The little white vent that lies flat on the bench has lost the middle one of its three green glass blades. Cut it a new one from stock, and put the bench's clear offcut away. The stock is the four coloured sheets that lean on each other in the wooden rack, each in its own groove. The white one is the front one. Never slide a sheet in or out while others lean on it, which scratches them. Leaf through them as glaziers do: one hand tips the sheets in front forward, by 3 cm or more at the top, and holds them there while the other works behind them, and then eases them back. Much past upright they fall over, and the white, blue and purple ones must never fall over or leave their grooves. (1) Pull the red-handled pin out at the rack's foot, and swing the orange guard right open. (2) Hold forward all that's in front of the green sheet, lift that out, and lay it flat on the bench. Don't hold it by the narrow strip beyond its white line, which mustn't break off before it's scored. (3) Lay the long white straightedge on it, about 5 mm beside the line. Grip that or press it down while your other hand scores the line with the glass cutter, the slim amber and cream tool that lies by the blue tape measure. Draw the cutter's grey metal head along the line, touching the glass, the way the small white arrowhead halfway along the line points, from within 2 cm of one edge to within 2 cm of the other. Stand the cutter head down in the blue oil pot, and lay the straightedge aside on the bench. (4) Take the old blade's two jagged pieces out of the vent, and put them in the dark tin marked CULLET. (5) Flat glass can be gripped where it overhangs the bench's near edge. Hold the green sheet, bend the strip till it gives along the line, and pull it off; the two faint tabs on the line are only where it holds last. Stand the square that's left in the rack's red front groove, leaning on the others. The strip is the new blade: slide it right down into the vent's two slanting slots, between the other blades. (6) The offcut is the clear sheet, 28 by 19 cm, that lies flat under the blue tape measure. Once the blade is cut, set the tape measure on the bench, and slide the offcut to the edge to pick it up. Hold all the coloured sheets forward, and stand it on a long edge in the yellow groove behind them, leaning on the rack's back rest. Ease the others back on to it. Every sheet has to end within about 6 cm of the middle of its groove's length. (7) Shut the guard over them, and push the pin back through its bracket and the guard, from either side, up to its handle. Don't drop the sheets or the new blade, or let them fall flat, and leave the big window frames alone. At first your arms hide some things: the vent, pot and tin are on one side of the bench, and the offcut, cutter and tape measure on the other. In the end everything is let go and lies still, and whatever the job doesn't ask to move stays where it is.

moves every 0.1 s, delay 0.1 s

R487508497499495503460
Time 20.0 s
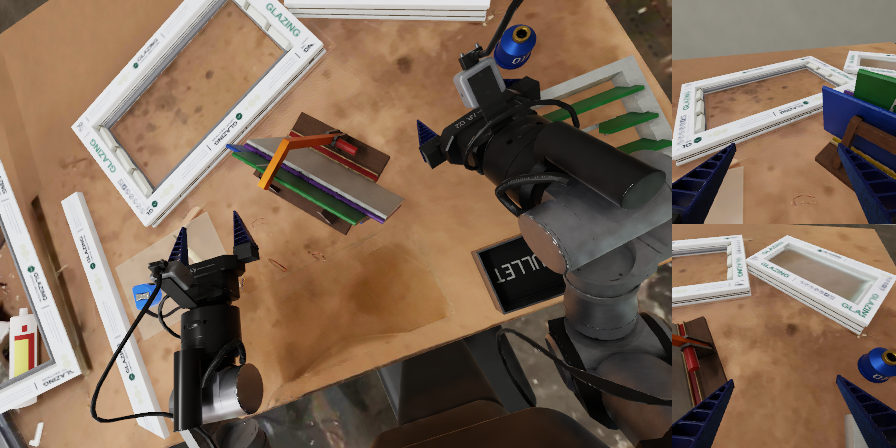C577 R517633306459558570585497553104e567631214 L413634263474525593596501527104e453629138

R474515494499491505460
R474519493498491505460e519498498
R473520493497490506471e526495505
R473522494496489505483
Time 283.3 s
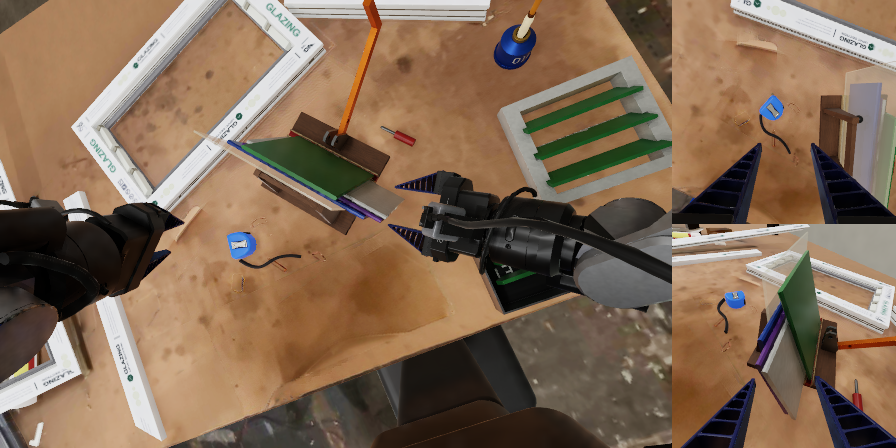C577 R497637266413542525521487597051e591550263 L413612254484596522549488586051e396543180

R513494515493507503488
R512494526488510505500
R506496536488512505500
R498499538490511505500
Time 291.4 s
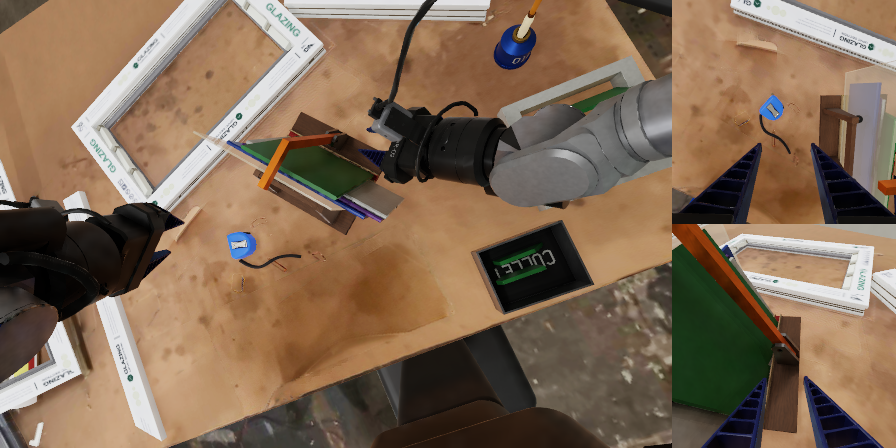C577 R483647297420550532538503592038e575553270 L413612254484596522549488586051e396543180

R525518508500505497500
R531523509500507496500
R522515507500505497500
R518512506500504498500
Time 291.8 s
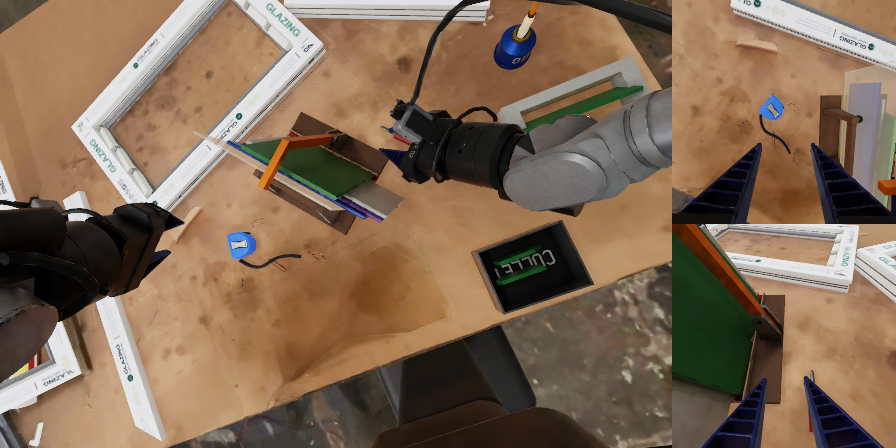C577 R492654299424554536544502590039e577555270 L413612254484596522549488586051e396543180

R517511507500504498500
R517512506500504498500
R513509506500503498500
R512508505
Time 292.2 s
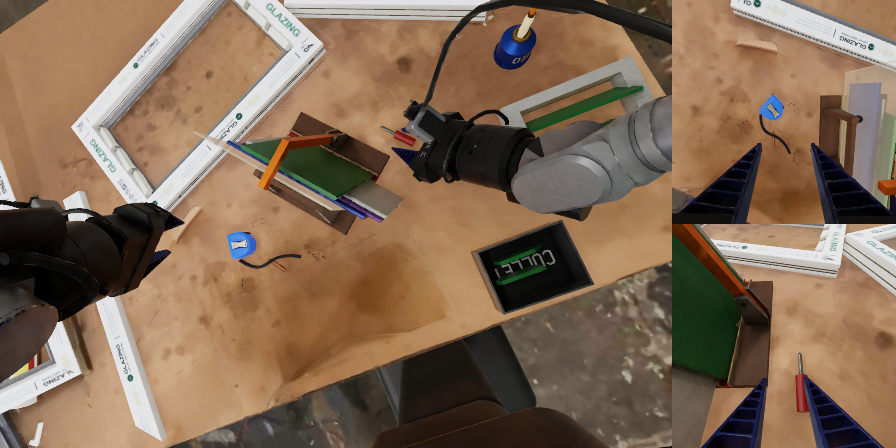C577 R497659301427556539548501588039e578557270 L413612254484596522549488586051e396543180

R510506504500502499500
R509506504
R507504504
R507504504501502499500
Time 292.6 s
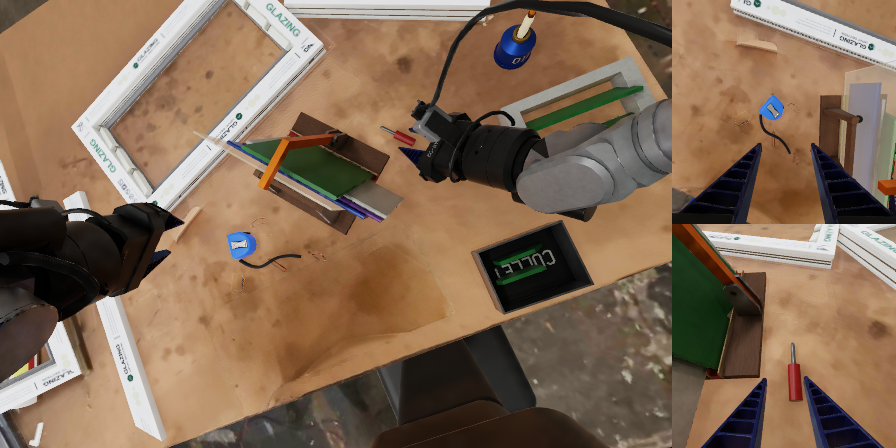C577 R500661301428557540549500587039e578558270 L413612254484596522549488586051e396543180

R507503504
R506504502
R505502503
R504501504
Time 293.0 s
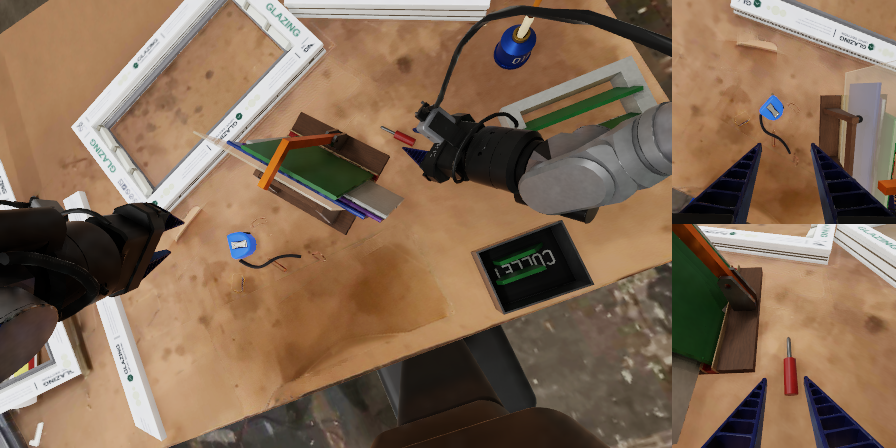C577 R502663302429558541550499587039e579559270 L413612254484596522549488586051e396543180

R502500503
R502500502
R501499502
R501500502
R501500502
R501499502
R501499502
R501499502
R501500502
R501499502
R501499502
R501499502
R501499502
R501500502
R501500502
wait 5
R498506503
R497512504499501500500
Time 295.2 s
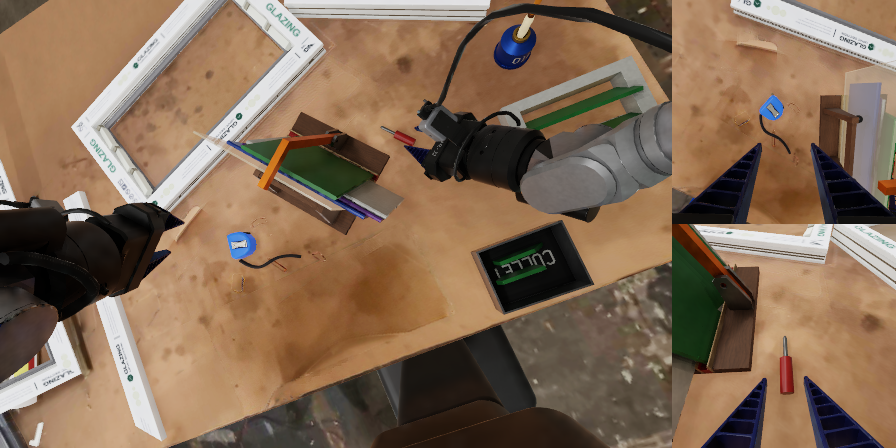C577 R503663303430558542551499586039e579560270 L413612254484596522549488586051e396543180

R496513503
R497509502
R497507501
R498507501
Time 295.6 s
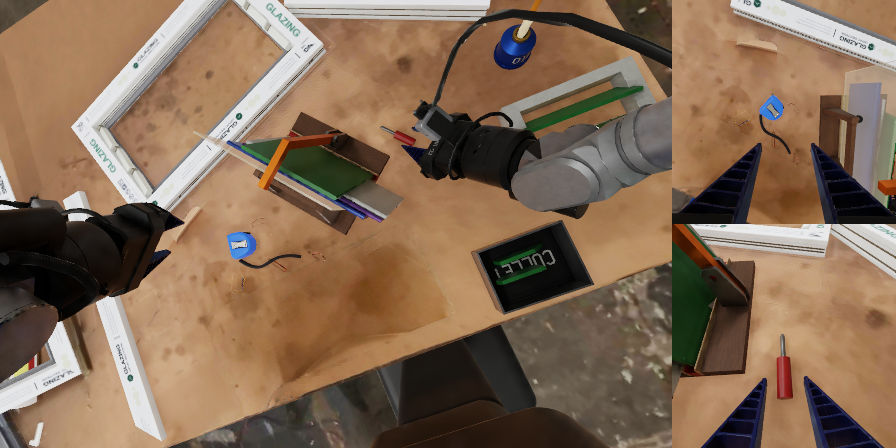C577 R501667304430558542551500586039e576563270 L413612254484596522549488586051e396543180

R498507501
R498506501
R497506501
R497506501
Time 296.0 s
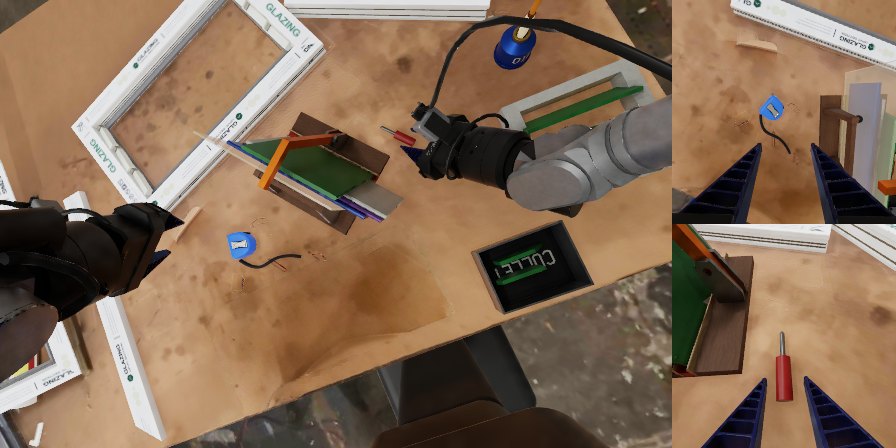C577 R501670305430558542551500586039e575565271 L413612254484596522549488586051e396543180

R498505501
R499502500
hold
R499500499500500500461
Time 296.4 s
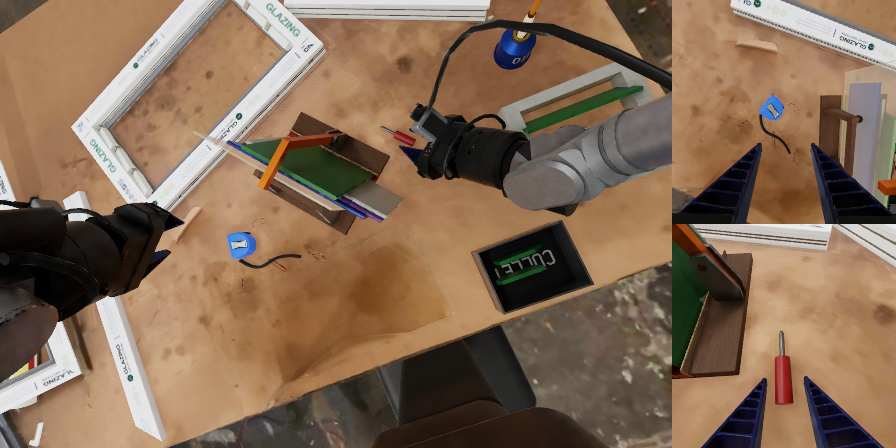C577 R500671305430558542551500586039e574567271 L413612254484596522549488586051e396543180

R499500499500500500461
R499500499500499500476e504502499
R499500499500499499486e504502499
R500501500500500499486
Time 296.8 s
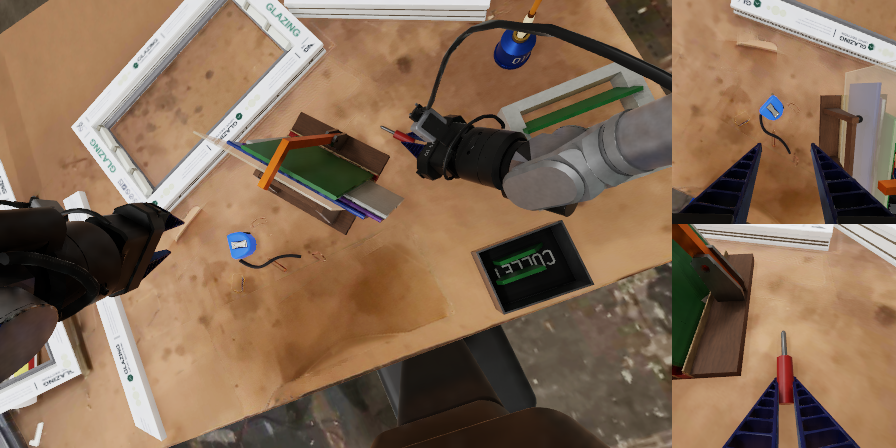C577 R500671305430558542551500586015e575567270 L413612254484596522549488586051e396543180

R500500499500500500486
hold
hold
hold
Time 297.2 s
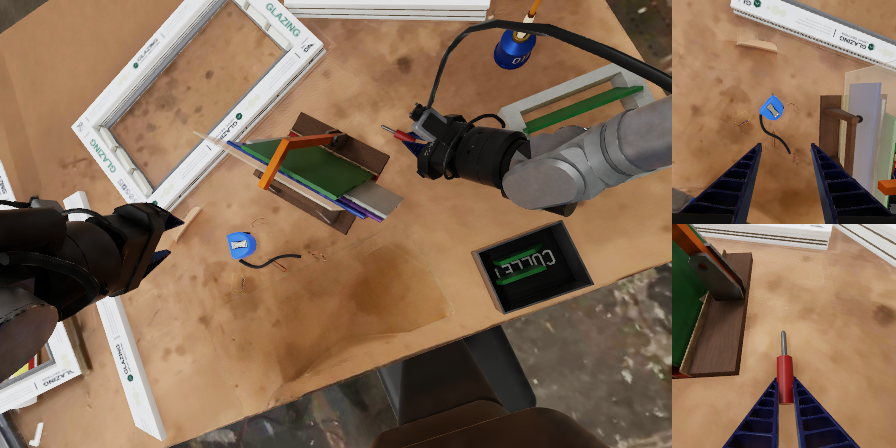C577 R500671305430558542551500586015e576567270 L413612254484596522549488586051e396543180

hold
R498489499
R497478498499500501490
R486476492494500504490
R478483484488499507490
R473485482487499508490
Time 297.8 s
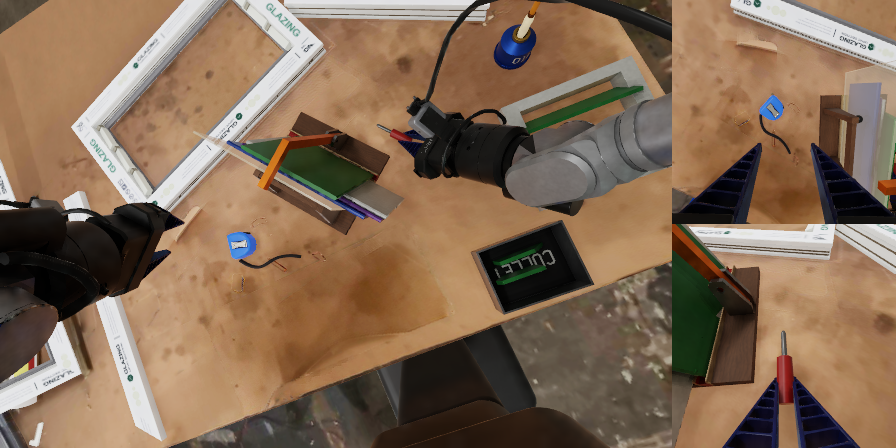C577 R497664302428558538551507586015e578562270 L413612254484596522549488586051e396543180

R479489486489500506490
R482492487491499505490
R491496493495499503490
R493497496496500503490
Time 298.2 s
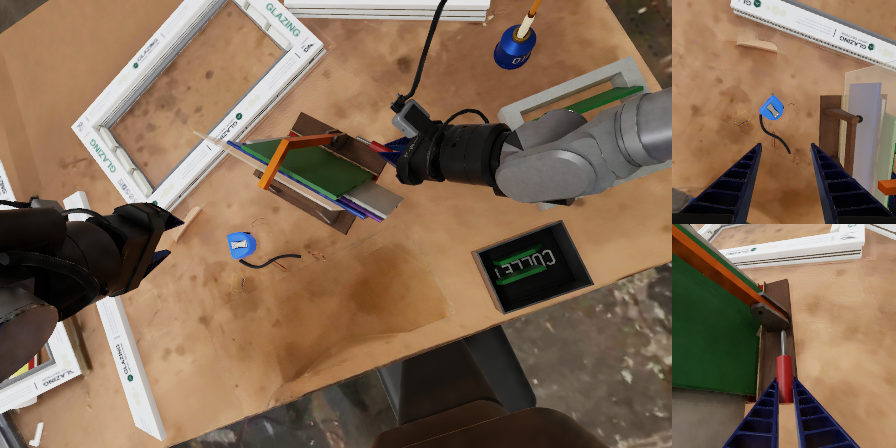C577 R488660296423557528548524584015e579563270 L413612254484596522549488586051e396543180

R492497495495501503490
R491496495496500502490
R493497495496500502490
R494498496497500502490
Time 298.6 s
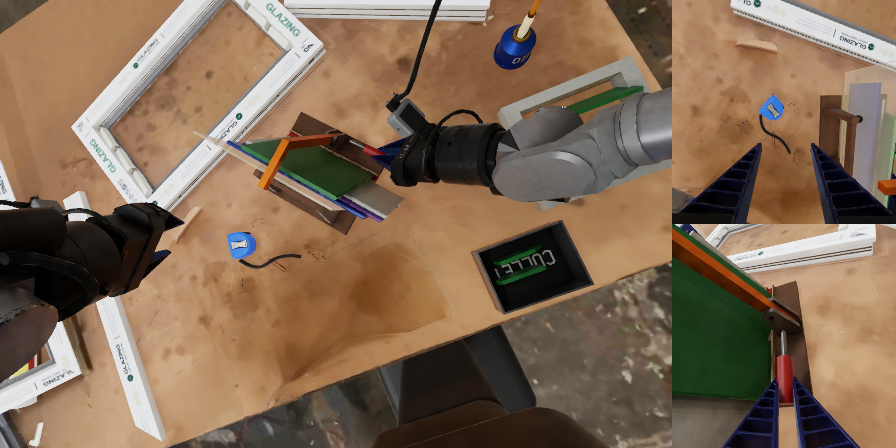C577 R485659294421556525548531582015e580564269 L413612254484596522549488586051e396543180

R496499498497500501490
R495498498497500501490
R495498498498500501490
R496498497498500501490
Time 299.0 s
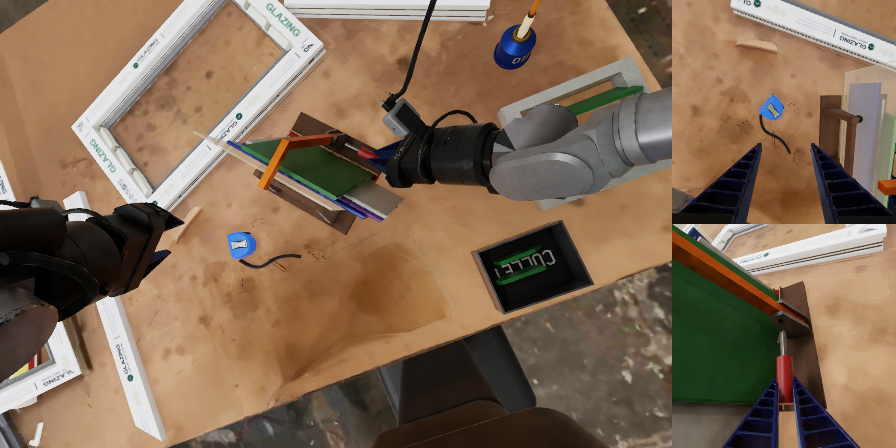C577 R483658293420555523547535581015e581565269 L413612254484596522549488586051e396543180

R498499498
Re503504499
hold
hold
